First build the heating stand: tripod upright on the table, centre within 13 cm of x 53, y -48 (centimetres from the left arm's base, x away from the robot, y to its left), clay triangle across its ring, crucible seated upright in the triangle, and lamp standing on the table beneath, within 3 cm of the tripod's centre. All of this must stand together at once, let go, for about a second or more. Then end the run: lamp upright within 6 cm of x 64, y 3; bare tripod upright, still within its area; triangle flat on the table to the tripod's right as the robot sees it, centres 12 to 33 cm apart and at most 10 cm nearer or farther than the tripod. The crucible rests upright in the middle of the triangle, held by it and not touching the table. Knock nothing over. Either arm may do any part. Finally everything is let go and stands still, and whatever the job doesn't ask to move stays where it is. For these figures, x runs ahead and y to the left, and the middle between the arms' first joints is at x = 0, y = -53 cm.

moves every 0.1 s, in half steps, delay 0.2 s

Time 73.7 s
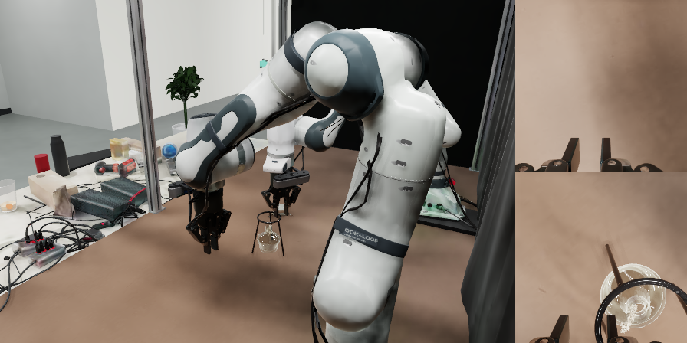C521 R523658556503600500407502463032e614545617 L470642477500600500568500574021e543516402

R487518493500502506500
R487516493500502506500
R488516495502502504468
R490512497502502504468
R494506496500500502470
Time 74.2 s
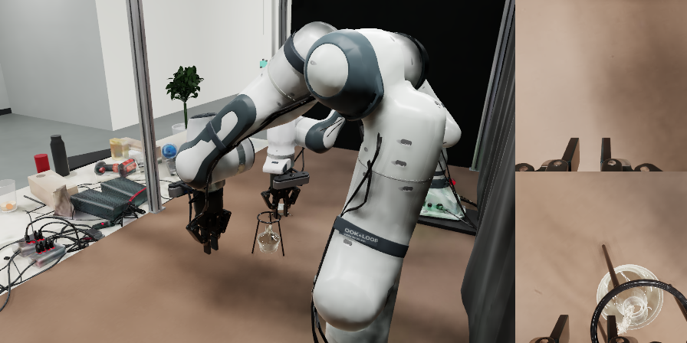C521 R521659556501600500407501463030e613546617 L470642477500600500568500574021e543516402

R496500496500500500485
R498498498500500500491
R498498498500500500491
R498498498500500500491
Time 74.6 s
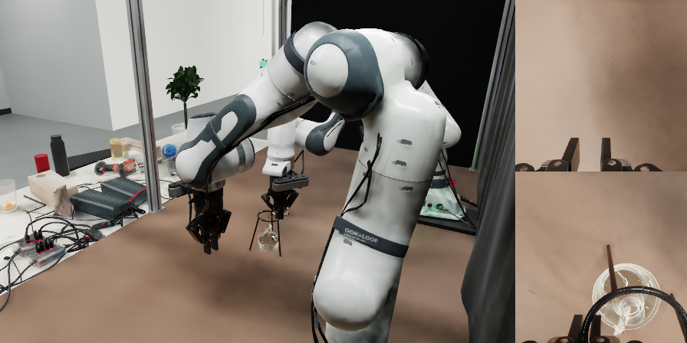C521 R521660556500600500407500464009e613546617 L471642477500600500568500574021e543516402

hold
hold
hold
hold
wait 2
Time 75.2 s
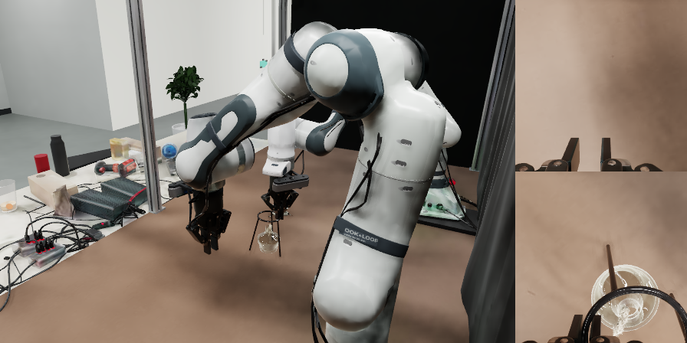C521 R521660555499600500407499463009e613546617 L471642477500600500568500574021e543516402

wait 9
R502490500
R502480500
R502460500
R502440502
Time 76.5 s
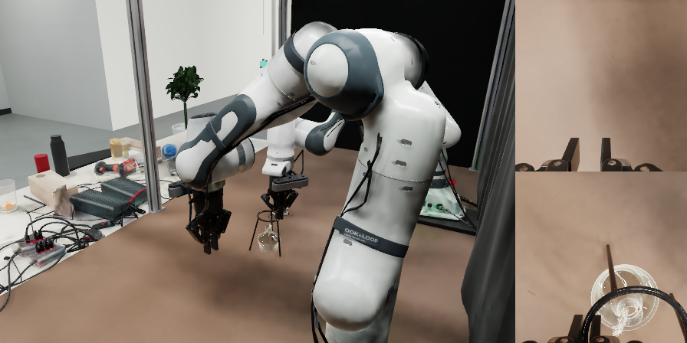C521 R521659555500600500407500464009e613546617 L471642477500600500568500574021e543516402

R504408504
R506380506
R510366505
R514362503
